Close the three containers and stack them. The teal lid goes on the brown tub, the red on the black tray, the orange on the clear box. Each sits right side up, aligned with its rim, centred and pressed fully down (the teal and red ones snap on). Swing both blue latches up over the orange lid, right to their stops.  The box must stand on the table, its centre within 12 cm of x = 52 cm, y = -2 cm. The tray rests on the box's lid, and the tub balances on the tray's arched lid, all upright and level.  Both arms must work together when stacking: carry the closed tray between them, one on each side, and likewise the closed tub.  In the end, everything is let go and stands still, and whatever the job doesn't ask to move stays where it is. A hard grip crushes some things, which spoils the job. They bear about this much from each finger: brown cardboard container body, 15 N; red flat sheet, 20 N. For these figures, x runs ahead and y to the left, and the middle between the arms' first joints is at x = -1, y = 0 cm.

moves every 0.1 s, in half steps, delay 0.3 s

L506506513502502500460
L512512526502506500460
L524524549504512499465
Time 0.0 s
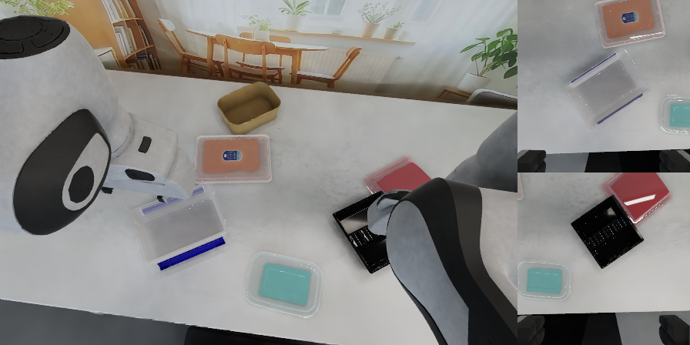C560 R564618290499600499599500485079e546533176 L454617309500600501599500484078e435533194

L535536567504518499487
L534534557502516500508
L539538565502516500500
L542540572502518498500
L545542580504520497500
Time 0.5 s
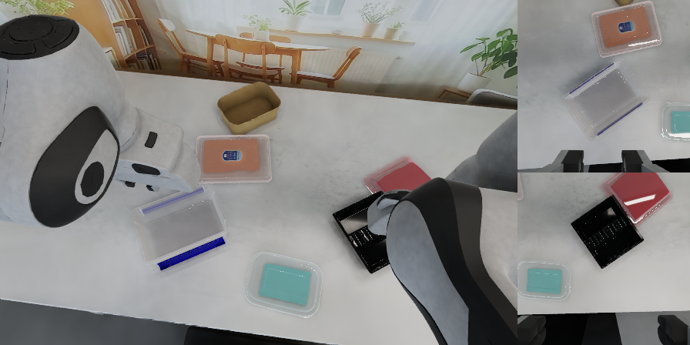C560 R564618290499600499599500485078e546533176 L456618314501600505598500480027e436531199

L548546587504522497500
L551550591504522497500
L551550593504522497500
L542540570502518498500
L542540570501518496500
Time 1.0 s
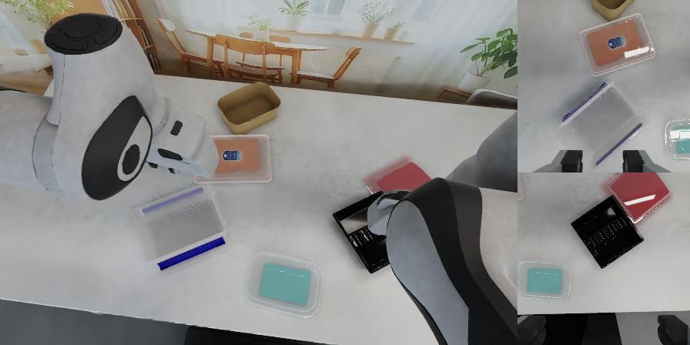C560 R564618290499600499599500485078e546533176 L462624326502600509595501470027e438527214

L542542574503518495500
L548544583505520493500
L539538567503516495500
L540542571501516496500
L542542574503518495500
